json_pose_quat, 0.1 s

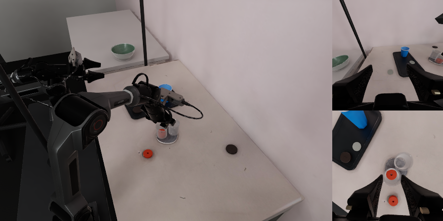R 352 -59 88, 29 20 -94, 55 -83 -1, 47. L 184 294 165, 97 0 -26, 0 -100 -1, 94. Camera 142 -600 702, 29 67 -69, 92 -39 0
{"right": {"position": [0.352, -0.059, 0.088], "rotation": [0.055, -0.943, -0.283, -0.169], "gripper": 0.047}, "left": {"position": [0.184, 0.294, 0.165], "rotation": [0.001, -0.793, 0.003, -0.610], "gripper": 0.094}}

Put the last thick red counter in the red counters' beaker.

{"right": {"position": [0.339, -0.069, 0.103], "rotation": [0.053, -0.940, -0.293, -0.165], "gripper": 0.048}, "left": {"rotation": [0.000, -0.793, 0.003, -0.610]}}
